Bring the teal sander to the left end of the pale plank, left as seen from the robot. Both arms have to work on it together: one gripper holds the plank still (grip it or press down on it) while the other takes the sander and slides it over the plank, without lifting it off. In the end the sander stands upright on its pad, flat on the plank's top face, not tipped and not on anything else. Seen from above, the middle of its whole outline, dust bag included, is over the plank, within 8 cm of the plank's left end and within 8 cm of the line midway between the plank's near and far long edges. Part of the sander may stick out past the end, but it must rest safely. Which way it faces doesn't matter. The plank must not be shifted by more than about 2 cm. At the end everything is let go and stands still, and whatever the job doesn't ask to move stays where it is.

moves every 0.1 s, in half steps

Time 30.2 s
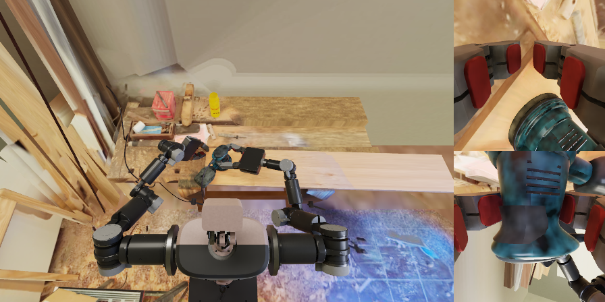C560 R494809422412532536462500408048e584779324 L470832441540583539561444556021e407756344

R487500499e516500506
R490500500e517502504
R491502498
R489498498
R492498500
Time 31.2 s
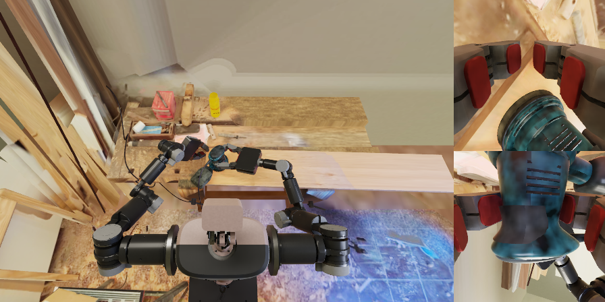C560 R490809422412531535463500407048e588779326 L470832441540583539561444556021e407756344

R496498501
R496498499
R496500499
R494500499e514498507
R494498499e516498506
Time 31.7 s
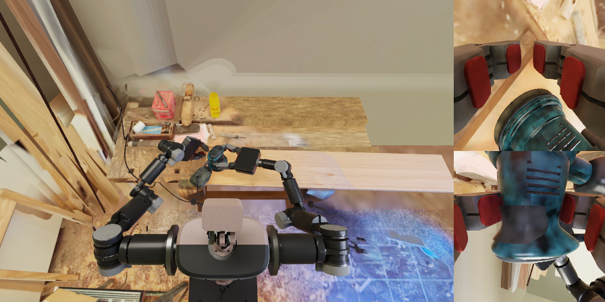C560 R488809421412531535463500407048e588779326 L470832441540583539561444556021e407756344

R496500499
R496500501
R496500501
R496498499
R496498499 L504498499
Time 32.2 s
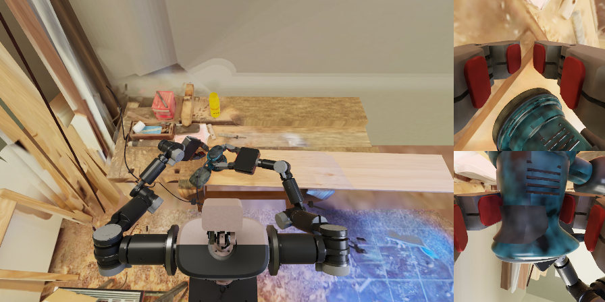C560 R487809421412531535463500407048e589779326 L470832441540583539561444556021e407756344

Re510496508
Re510496508
hold
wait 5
L504498499
hold
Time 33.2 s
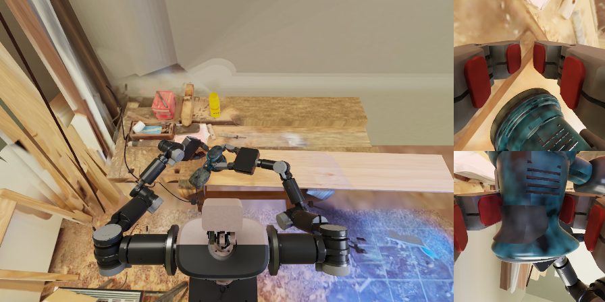C560 R487809421412531535463500407048e590779326 L470832441540582540561443556021e407756344

hold
hold
L504498499
L504498499
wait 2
R500500500500500500540
R500500500500500500540 L504498501
R500500500500500500540 L504498501
R500502498500500500527
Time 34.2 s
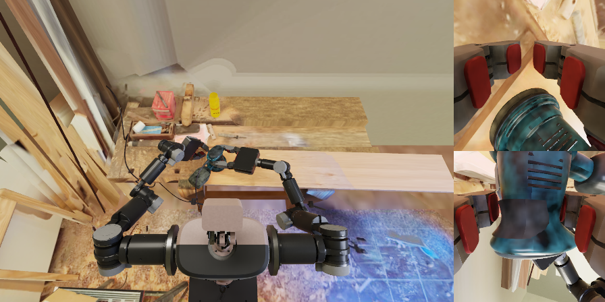C560 R487808422412531535463500407088e590779326 L470832441540583539561444556021e407756344

R500502498500500500527
R500502500500500500509
hold
hold
hold
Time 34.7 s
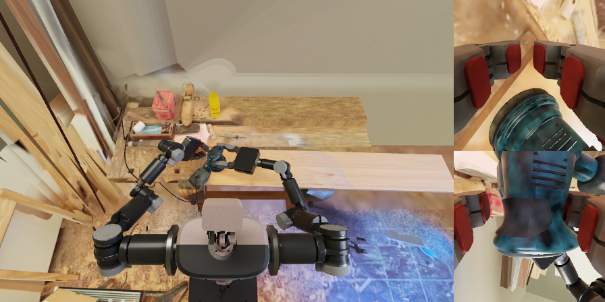C560 R487808422412531536463501407102e590780326 L470832441540583539561444556021e407756344

R507502496 L502492500
R515502494 L502484500
R528504489 L498470499
R539506484 L494460499
R553506479 L487450499
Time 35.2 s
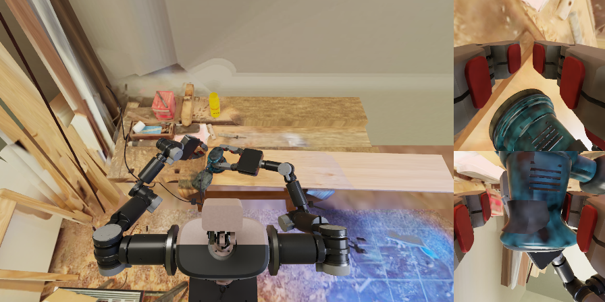C560 R493808419411530535463500407104e593782323 L468827440540583539561444556021e405755344

R562504477 L481446496
R564500476 L476444495500500500533
R562496477 L472446494500500500532
R563490479 L470448495502500500540
R563486479 L468452493502500500532
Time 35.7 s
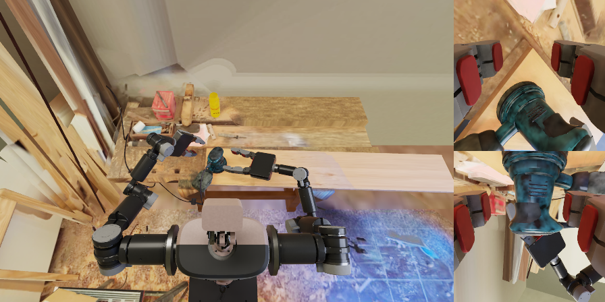C560 R510806412411530535463500407105e602786317 L460814438540583539562444556079e400753346

R546488485 L476464495500500500521
R531492491 L483476498500500500511
R515496494 L494486499
R504500499 L500494500
L504496499
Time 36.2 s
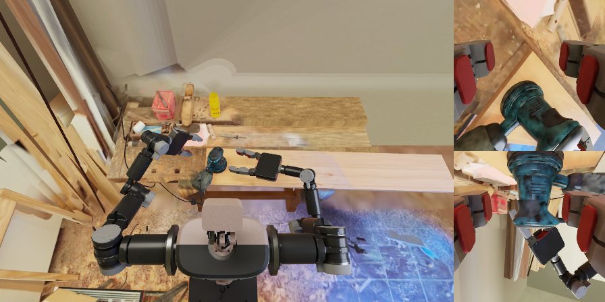C560 R515804410411530536463500407104e606787315 L457810437539583539561445556094e398751346

L504496499
L504498499
L504498501
L504496501
L504496499
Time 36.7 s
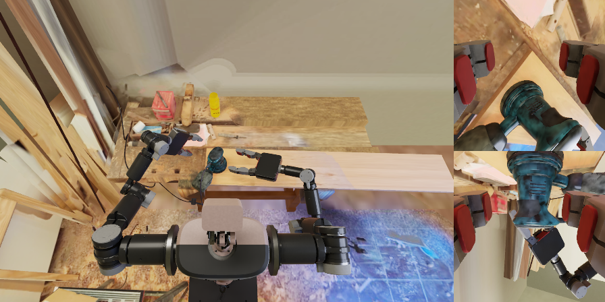C560 R515804410411530535463500407103e606787315 L457809437540583539561444556094e397751346

L504496499
L504496501
L504498501
hold
L504498499
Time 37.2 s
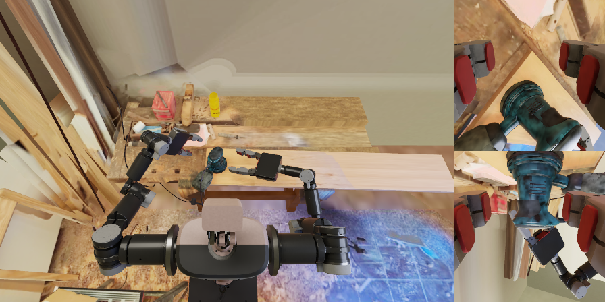C560 R515804410411530535463500407103e606787315 L457809437540583539561444556094e397751346

L502496500
L502496501
L504496501
L504496499
L504496499
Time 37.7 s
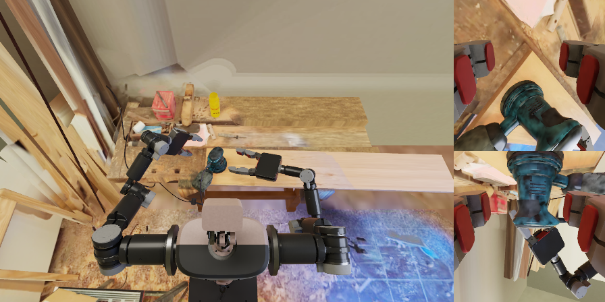C560 R515804410411530535463500407104e606787315 L457809437540583539561444556094e397751346

L504498499
L504498501
L504496501
L504496499
L504498499
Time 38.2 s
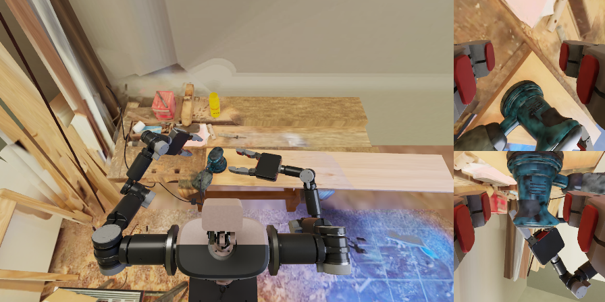C560 R515804410411530535463500407105e606787315 L457809437540583539561444556094e397751346

L504498501
L504496499
L504496499
L504498501
L504498501
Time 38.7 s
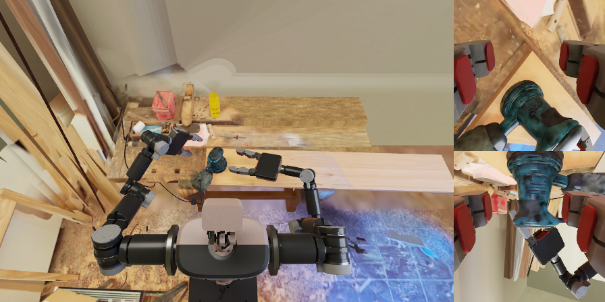C560 R515804410411530535463500407104e606787315 L457809437540583539561444556094e397751346

L504496499
L504496499
L504496501
L502498500
L502498500
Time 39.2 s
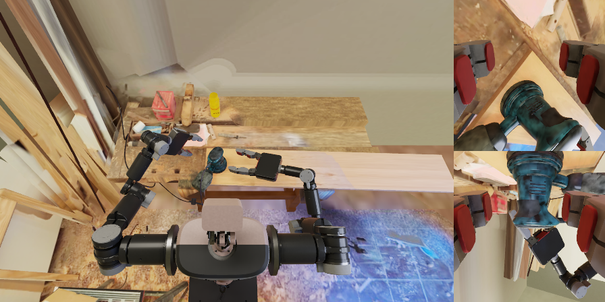C560 R515804410411530535463500407104e606787315 L457809437540583539561444556094e397751346

L504496501
L504496501
L504498499
L504498499
L504496499
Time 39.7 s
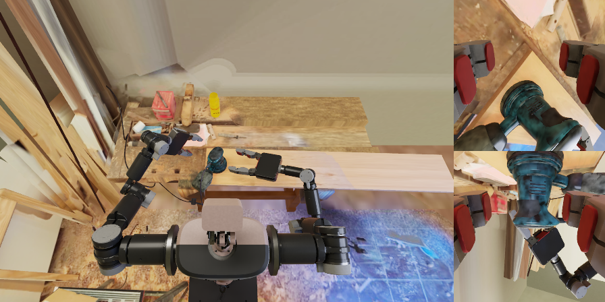C560 R515804410411530535463500407103e606787315 L457809437540583539561444556094e397751346

L504496501
L504498501
L504498499
L504496499
L504496499
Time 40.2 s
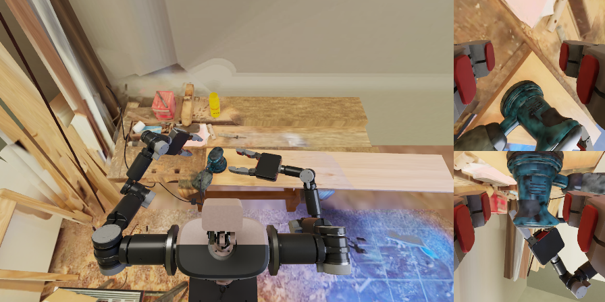C560 R515804410411530535463500407104e606787315 L457809437540583539561444556094e397751346

L504498499
L502498501
L502496501
L504496499
L504496499
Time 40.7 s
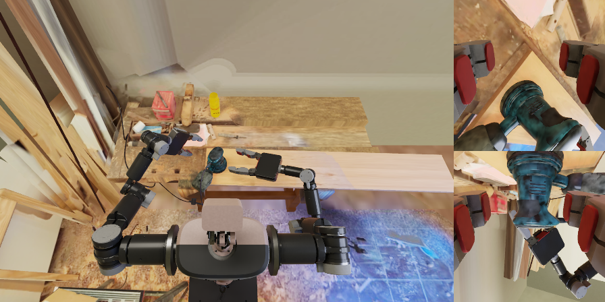C560 R515804410411530535463500407105e606787315 L457809437540583539561444556094e397751346

L504496501
L504498501
L504498499
L504498499
L504496499
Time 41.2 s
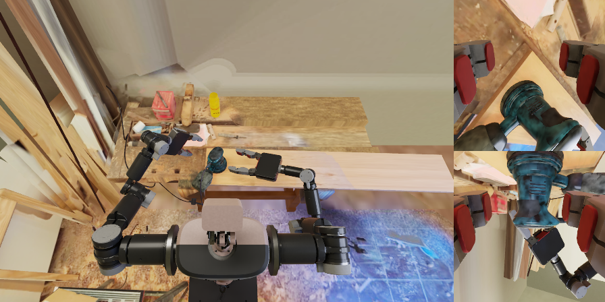C560 R515804410411530535463500407104e606787315 L457809437540583539561444556094e397751346

L504496499
L504498501
L504498501
L504496499
L504496499
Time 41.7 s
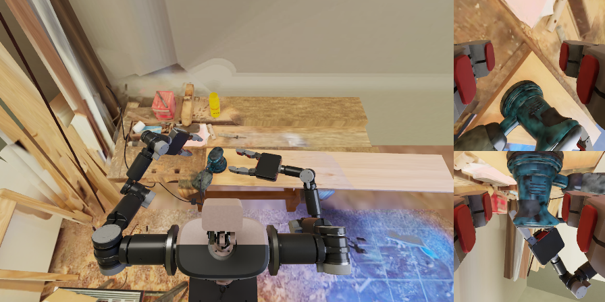C560 R515804410411530535463500407104e606787315 L457809437540583539561444556094e397751346

L504496501
L504498501
hold
L504496499
L504496499
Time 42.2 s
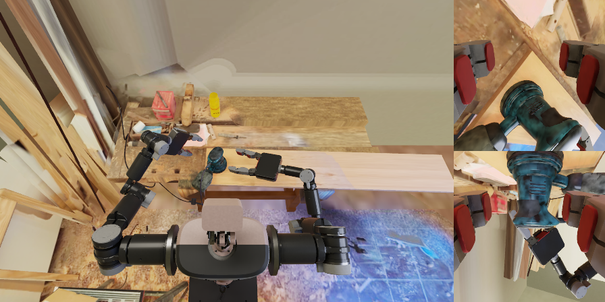C560 R515804410411530535463500407103e606787315 L457809437540583539561444556094e397751346

L502496500
L502496501
L504498501
L506498499
L504496499
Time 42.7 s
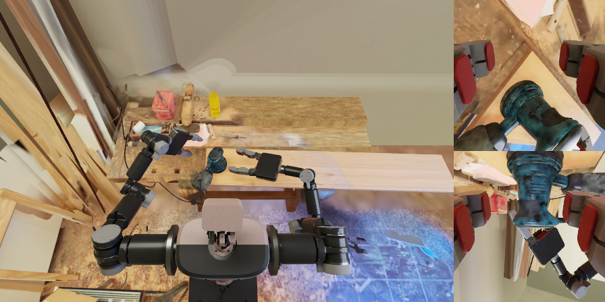C560 R515804410411530535463500407104e606787315 L457809437540583539561444556094e397751346

L504496499
L504496501
L504498501
L504498499
L504498499
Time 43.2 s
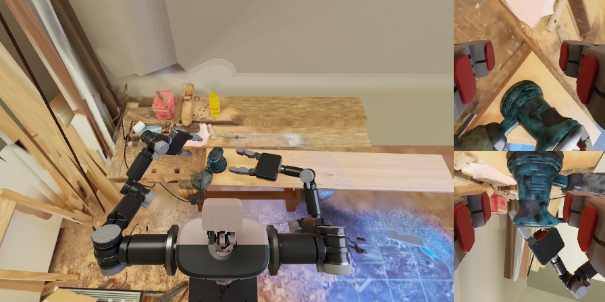C560 R515804410411530535463500407105e606787315 L457809437540583539561444556094e397751346

L504496501
L504496499
L502496500
L502498501
L504498501
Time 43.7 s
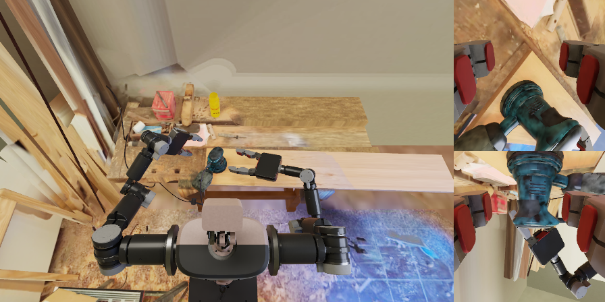C560 R515804410411530535463500407104e606787315 L457809437540583539561444556094e397751346

L504496499
L504496499
L504498499
L504498501
L504496501
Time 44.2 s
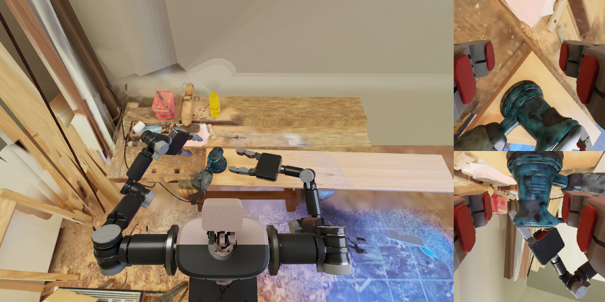C560 R515804410411530535463500407104e606787315 L457809437540583539561444556094e397751346

L504496499
L504498499
L504498499
L504496501
L504496501
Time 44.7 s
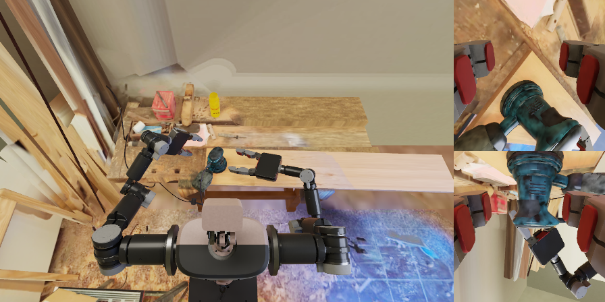C560 R515804410411530535463500407103e606787315 L457809437540583539561444556094e397751346

L504496499
hold
hold
hold
L502498501
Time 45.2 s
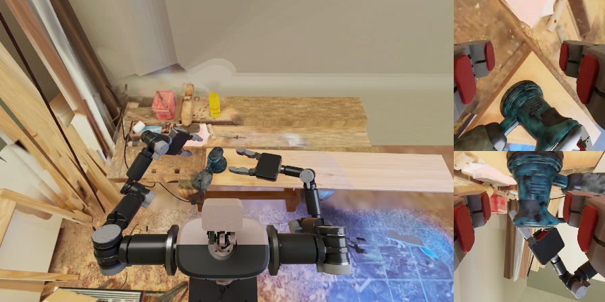C560 R515804410411530535463500407104e606787315 L457809437540583539561444556094e397751346

hold
hold
hold
hold
hold
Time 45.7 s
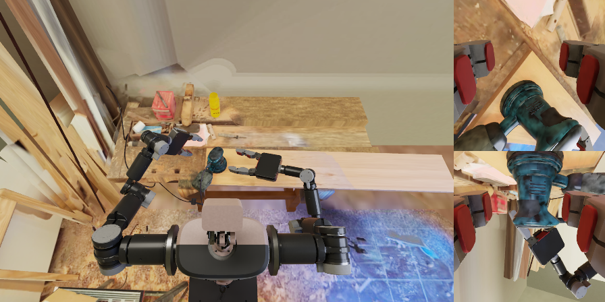C560 R515804410411530535463500407102e606787315 L457809437540583539561444556094e397751346

done
